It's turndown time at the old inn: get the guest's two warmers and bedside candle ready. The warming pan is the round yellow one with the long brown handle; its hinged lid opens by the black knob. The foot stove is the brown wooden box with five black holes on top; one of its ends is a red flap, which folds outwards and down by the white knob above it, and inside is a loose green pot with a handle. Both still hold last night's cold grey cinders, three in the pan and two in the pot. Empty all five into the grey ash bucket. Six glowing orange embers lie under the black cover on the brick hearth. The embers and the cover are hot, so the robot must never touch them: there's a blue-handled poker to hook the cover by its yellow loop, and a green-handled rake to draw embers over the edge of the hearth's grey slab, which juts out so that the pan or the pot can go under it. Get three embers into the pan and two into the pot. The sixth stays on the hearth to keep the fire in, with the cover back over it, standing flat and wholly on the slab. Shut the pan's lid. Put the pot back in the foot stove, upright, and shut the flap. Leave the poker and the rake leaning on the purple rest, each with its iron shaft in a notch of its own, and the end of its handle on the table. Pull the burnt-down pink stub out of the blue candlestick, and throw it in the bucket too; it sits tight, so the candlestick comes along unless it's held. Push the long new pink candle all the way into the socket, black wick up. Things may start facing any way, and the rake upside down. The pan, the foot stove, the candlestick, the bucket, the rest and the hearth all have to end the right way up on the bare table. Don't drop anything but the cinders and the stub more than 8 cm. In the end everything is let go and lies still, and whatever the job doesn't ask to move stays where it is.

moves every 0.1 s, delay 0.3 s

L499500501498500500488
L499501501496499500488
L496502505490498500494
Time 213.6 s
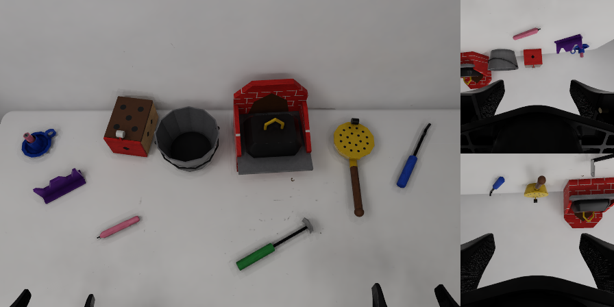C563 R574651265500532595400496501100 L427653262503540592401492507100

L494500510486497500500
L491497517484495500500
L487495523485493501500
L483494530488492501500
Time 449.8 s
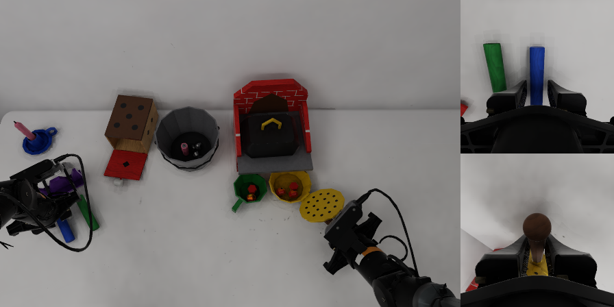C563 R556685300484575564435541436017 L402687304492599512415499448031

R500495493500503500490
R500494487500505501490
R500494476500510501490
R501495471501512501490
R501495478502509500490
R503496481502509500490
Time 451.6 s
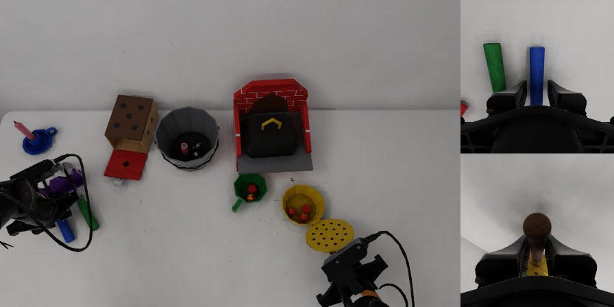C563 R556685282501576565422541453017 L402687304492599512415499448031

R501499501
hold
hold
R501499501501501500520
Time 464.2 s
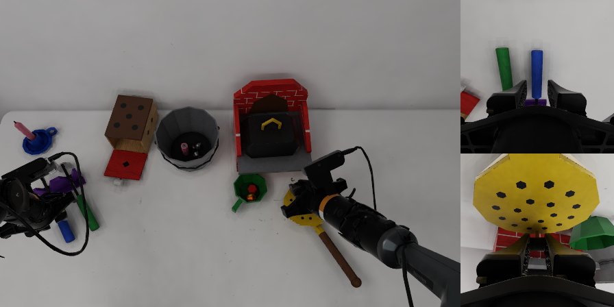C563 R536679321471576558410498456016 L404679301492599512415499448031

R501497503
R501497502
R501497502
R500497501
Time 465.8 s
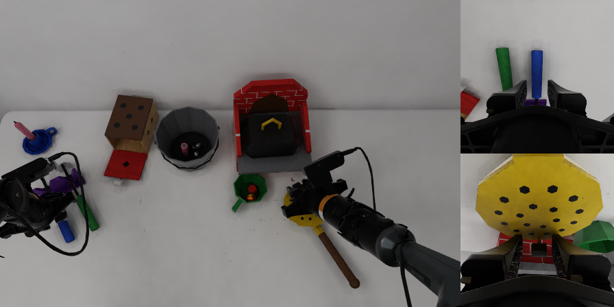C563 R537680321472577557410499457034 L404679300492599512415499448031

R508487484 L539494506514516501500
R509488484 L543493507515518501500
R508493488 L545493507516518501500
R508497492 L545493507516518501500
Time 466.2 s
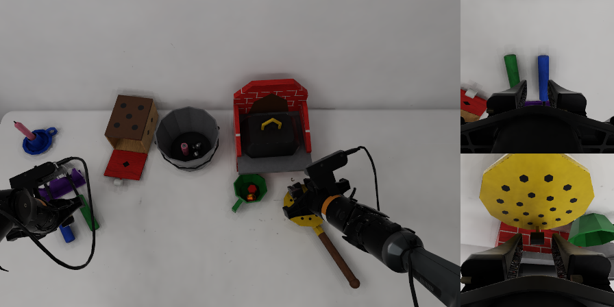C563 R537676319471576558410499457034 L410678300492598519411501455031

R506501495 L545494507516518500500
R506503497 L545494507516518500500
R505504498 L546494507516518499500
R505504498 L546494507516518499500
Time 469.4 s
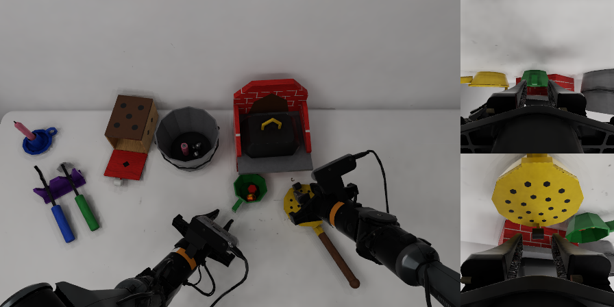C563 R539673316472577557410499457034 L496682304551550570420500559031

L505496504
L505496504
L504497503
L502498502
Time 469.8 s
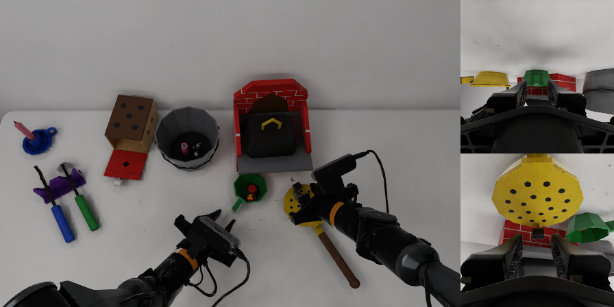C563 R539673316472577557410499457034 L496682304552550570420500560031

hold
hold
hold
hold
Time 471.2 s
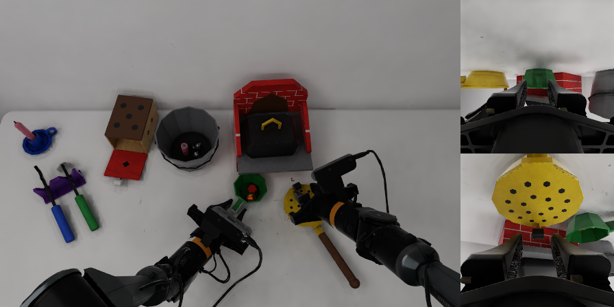C563 R539673316472577557410499457034 L503684311553546571420499560031

L497504500
L497504500
L497503500498500501469
L498503500499500501469
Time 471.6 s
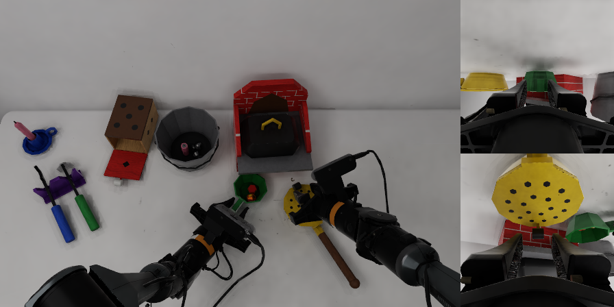C563 R539673316472577557410499457034 L504685312553546571420499560031

L499502500499500501484
L500501499500500501490
L500501499499500501490
L500501499499500500490
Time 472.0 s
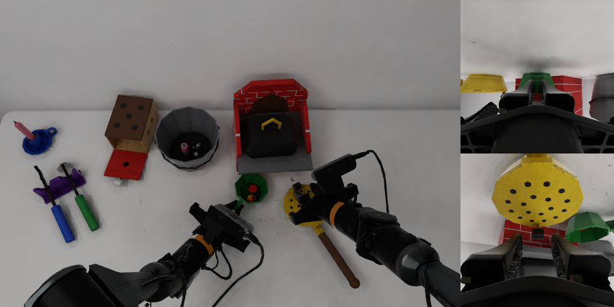C563 R539673316472577557410499457034 L503685312552547571420499560011

L499500499
L499498499
L500495494
L500493490
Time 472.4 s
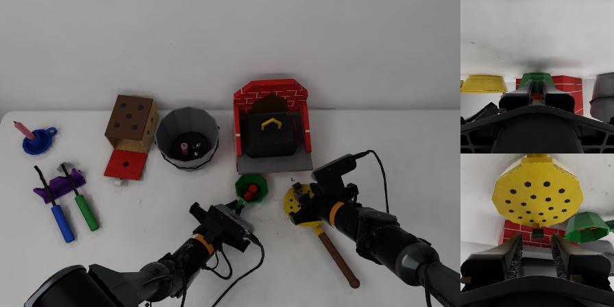C563 R539673316472577557410499457034 L503685312552547571420498560011

L500489482
L501487477
L502487480
L503479482503500498490
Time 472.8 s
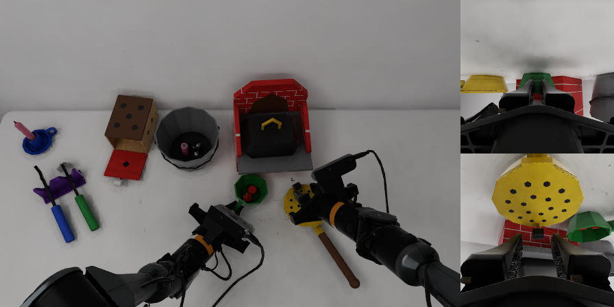C563 R539673316472577557410499457034 L503685310551550570420499560011

L503470483504500498490
L503470487504500498490
L502475491503500498490
L501484496503499498490
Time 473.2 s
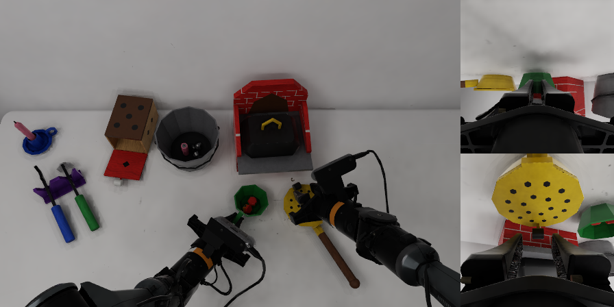C563 R539673316472577557410499457034 L503682302551551569420499560011

L500489499502499498490
L501490500503500498490
L501490500503500498490
L501490501503500498490
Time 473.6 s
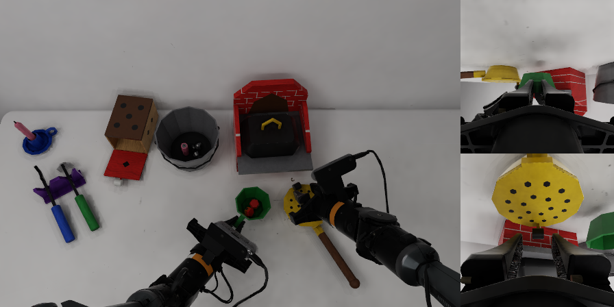C563 R539673316472577557410499457034 L503678300551551569420499560011

L501490501503500498490
L501491501503500498490
L501493501
L501495501
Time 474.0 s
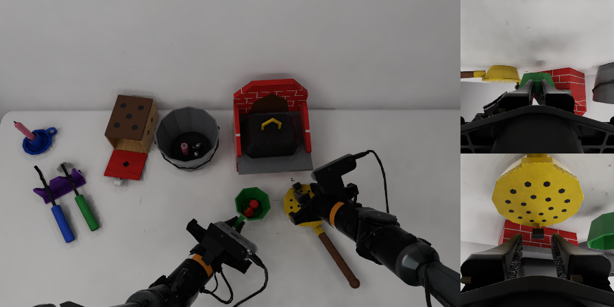C563 R539673316472577557410499457034 L503677300551550569420499560011

L501497501
hold
hold
hold
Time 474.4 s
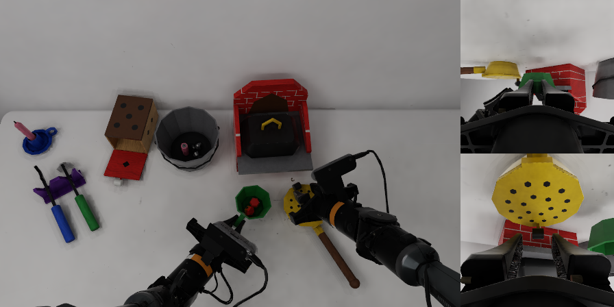C563 R539673316472577557410499457034 L503676300552548570420499560011

L496500501
L493500502500499500490
L480499505500497501490
L469498507500496502490
L459497508499494502490
L456495506499494501490
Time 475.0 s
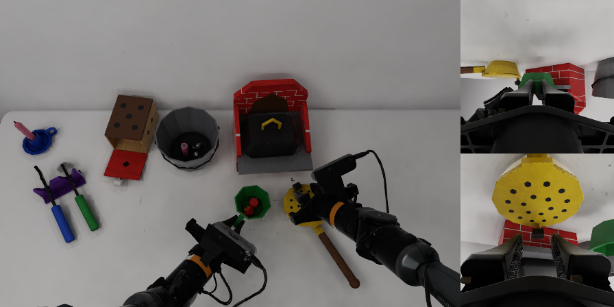C563 R539673316472577557410499457034 L502676300551548571419499559011

L456494504500494501490
L457493502500494500490
L457492500500494500490
L457491498500494499490
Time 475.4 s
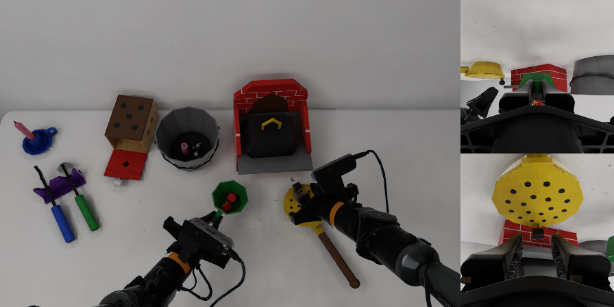C563 R539673316472577557410499457034 L488674302545550574415497553011

L457490496500493499490
L457490495500493499490
L457490495501492499490
L457490496501492499490
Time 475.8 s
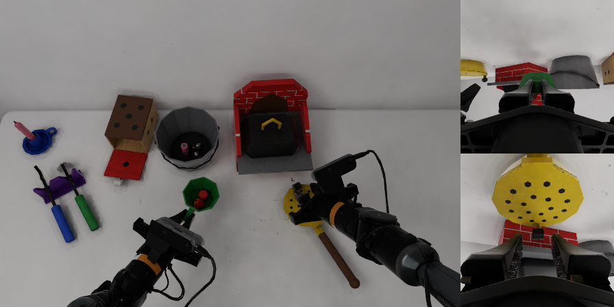C563 R539673316472577557410499457034 L473670302539549578411497546011

L457491497501491499490
L456492498501490499490
L457496502501490499490
L457498506501489499490
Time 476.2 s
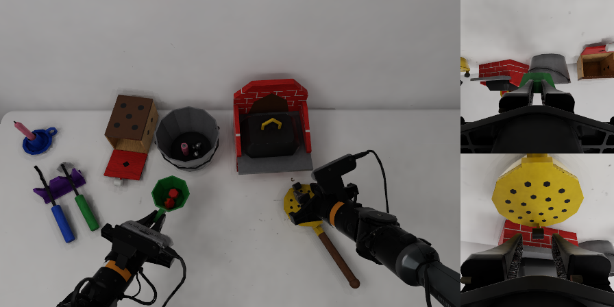C563 R539673316472577557410499457034 L459666300531547582407497537011

L460503514500490499490
L463506520499490499490
L470512527498492499490
L475515533498494499490
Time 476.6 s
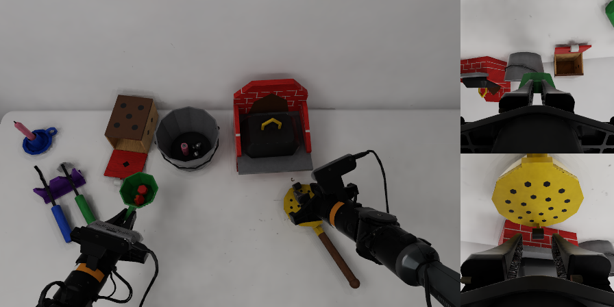C563 R539673316472577557410499457034 L445665302521546587403496525011

L481517536499496499490
L486517534499497498490
L490514528
L492512523
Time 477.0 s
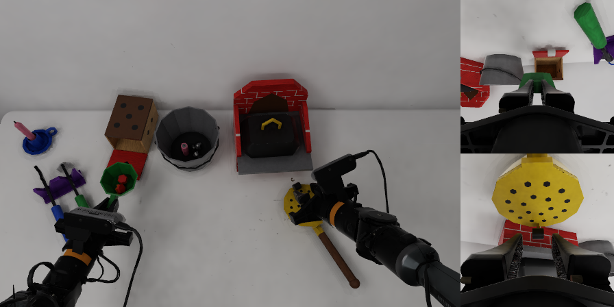C563 R539673316472577557410499457034 L436669310514547587402497517011

L494511519
L495510517
L496509515
L497507513
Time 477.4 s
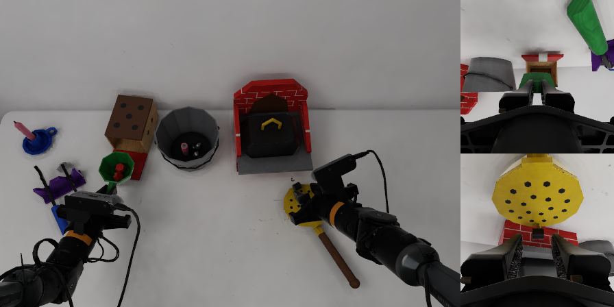C563 R539673316472577557410499457034 L433673318513548587401498516011

L497507512
L497505509
L497505509
L497505509
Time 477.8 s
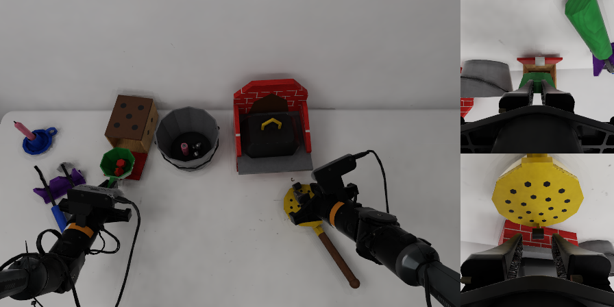C563 R539673316472577557410499457034 L432675321513548587401498516011

L497505509
L498504507
L498503505
L498502504
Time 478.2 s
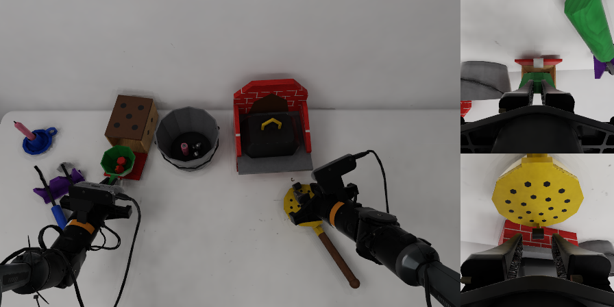C563 R539673316472577557410499457034 L432677323513548587401498516011

L498502504
L498502504
L498502504
L499501503
hold
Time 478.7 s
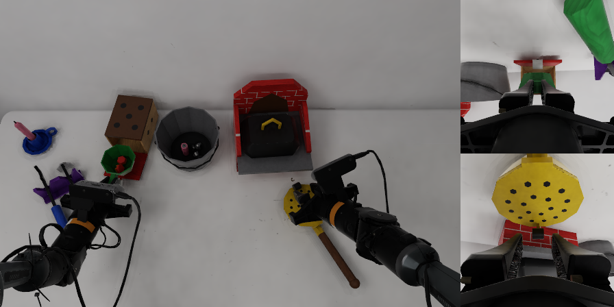C563 R539673316472577557410499457034 L432677324513548587401498516011

hold
hold
hold
L500501502499499500490
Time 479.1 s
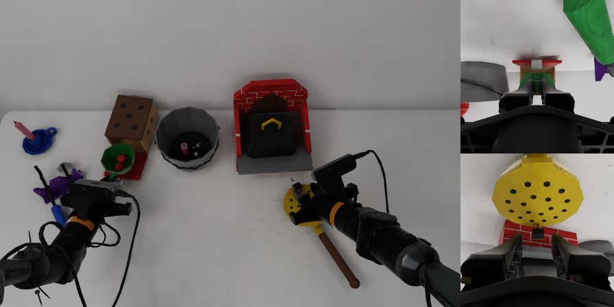C563 R539673316472577557410499457034 L432677325513548587401499516011

L500502505
L502505514
L502509520
L503510526
L505510528
L505509529
L505508529
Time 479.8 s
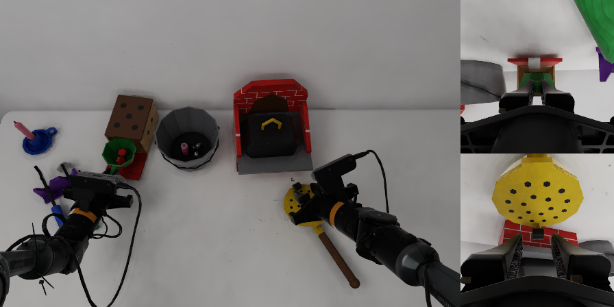C563 R539673316472577557410499457034 L432678331513547587401499515011

L505507529
L505507527
L504506518
L503505515
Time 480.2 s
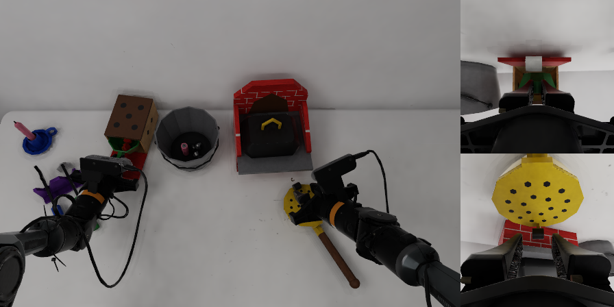C563 R539673316472577557410499457034 L433681341513547587401499516011

L503504513499498500490
L504503514
L503503511
L502503509
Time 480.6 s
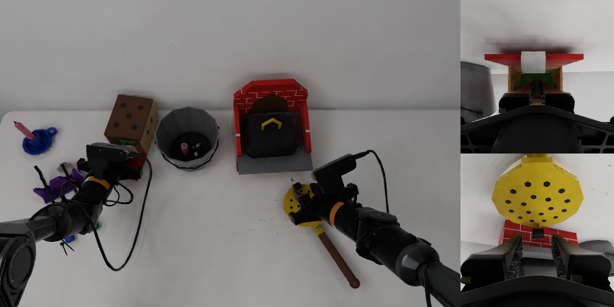C563 R539673316472577557410499457034 L434682348513547587401498515011

L502503508
L502503508
L502503508
L502502506
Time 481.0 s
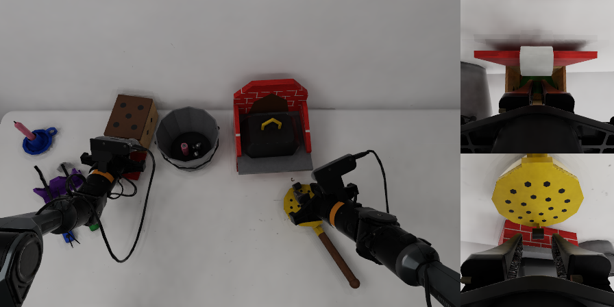C563 R539673316472577557410499457034 L435683352512547587401499514011

L502502503
L502503502
L501503501
L501502500
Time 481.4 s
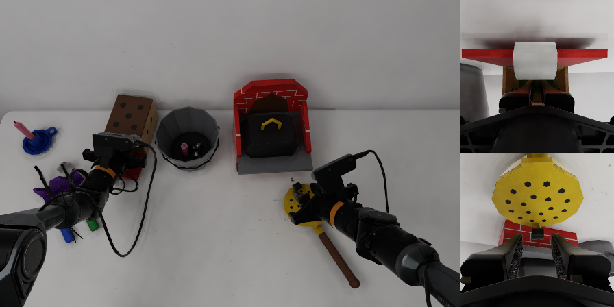C563 R539673316472577557410499457034 L435683354512547587401498515011

hold
hold
L501501499498499500518
L501501499498499500518
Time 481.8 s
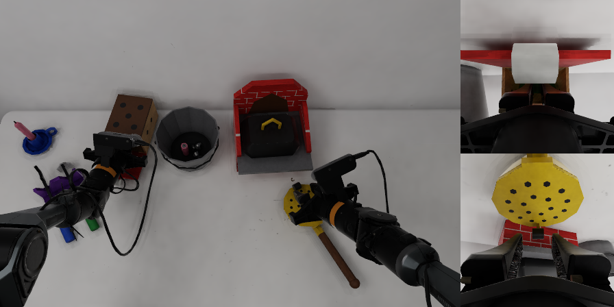C563 R539673316472577557410499457034 L435684354512547587401498515011

L501502499498500500514
L501502498
L501502498
hold
hold
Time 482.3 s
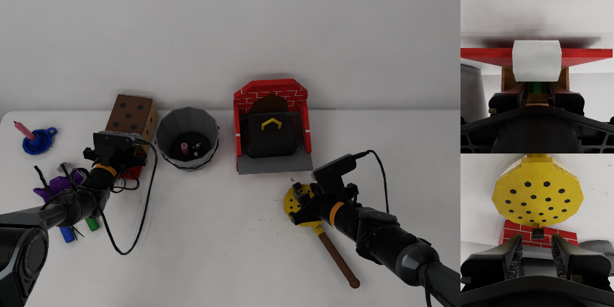C563 R539673316472577557410499457034 L435684355511548587401499514027

hold
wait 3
L500499497
L499498494
L498496483
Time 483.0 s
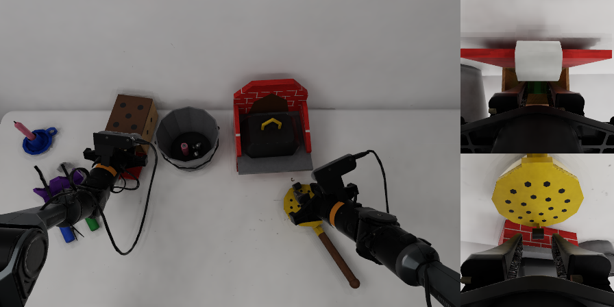C563 R539673316472577557410499457034 L435684354512548587401499514027

L496495473
L494492467499499501511
L493487466499499502510
L493484468494498505505
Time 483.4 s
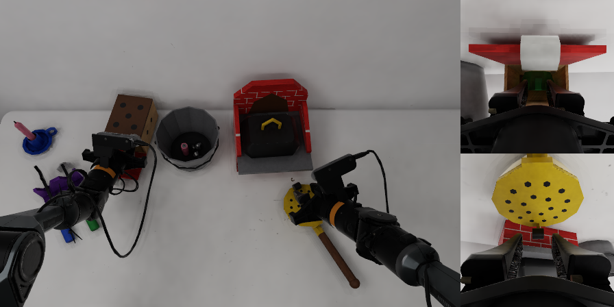C563 R539673316472577557410499457034 L435682350512549586401499514027

L492483470489497508500
L491488472483496509500
L493494470479497509500
L494503470476497506500
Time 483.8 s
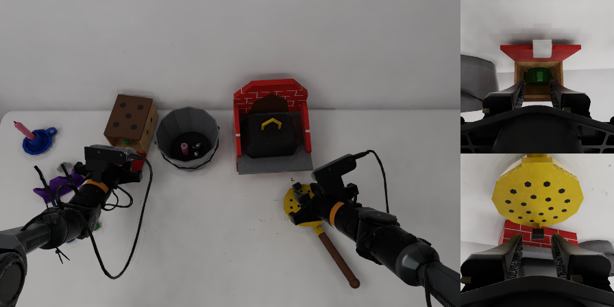C563 R539673316472577557410499457034 L434676340509553584401496513037

L495506471476498504500
L496507476477499501500
L497508480480499500500
L498508485483500499500
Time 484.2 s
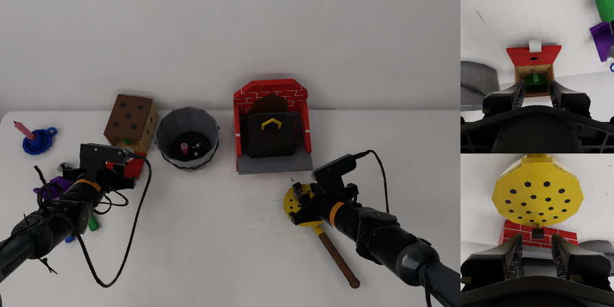C563 R539673316472577557410499457034 L432674331502572569401490513037

L498507488487500498500
L498506490489500498500
L497507492490500498500
L497507492490499497500
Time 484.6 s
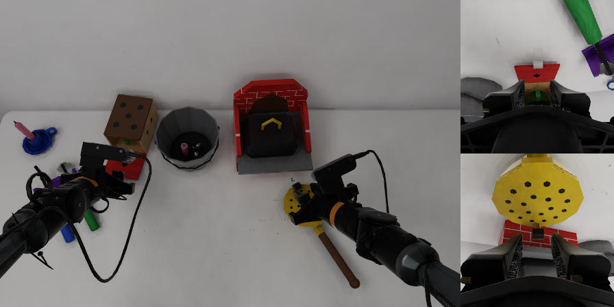C563 R539673316472577557410499457034 L432676325502584554401494514037

L497506495493499498500
L497508495493499498500
L497509495494500498500
L498507497495500498500
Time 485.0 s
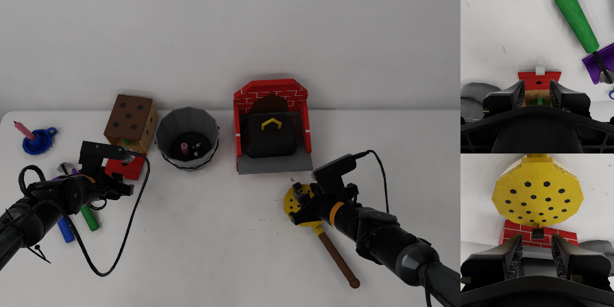C563 R539673316472577557410499457034 L432676323504589546401497515037

L498506498497499499500
L498505500
L498505500
L498505500
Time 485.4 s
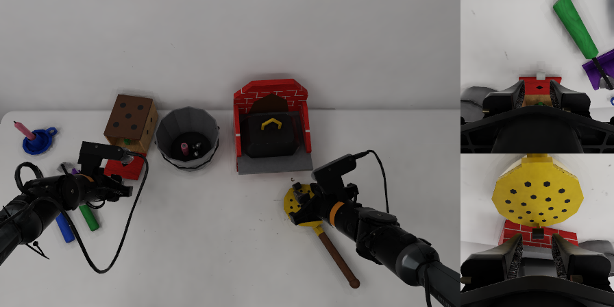C563 R539673316472577557410499457034 L432677322506591542401499516037

L498505500
L498504500
L498502501
hold
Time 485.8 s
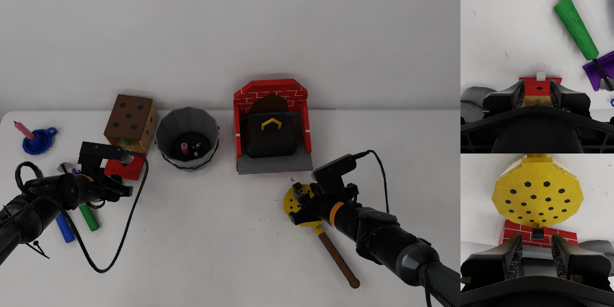C563 R539673316472577557410499457034 L432678321506591541401499515037

hold
hold
hold
hold
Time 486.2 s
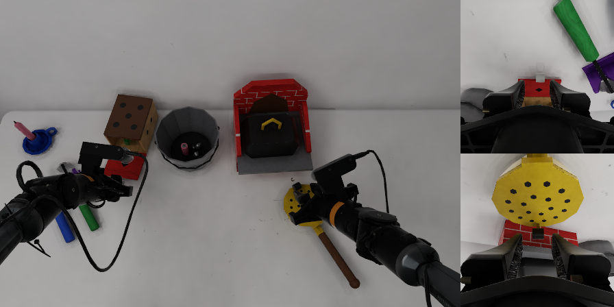C563 R539673316472577557410499457034 L432678322505591541401499515037

L500502501
L500505502
L499511505500501500500
L498514508
L498513510501502500500
L499509510
L500506509
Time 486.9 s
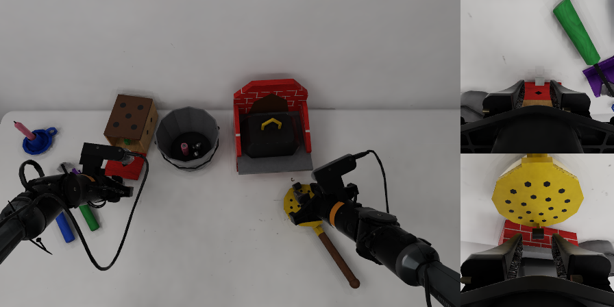C563 R539673316472577557410499457034 L431682322505592539401499515037

L500505508
L500506507
L500506507
L500505507
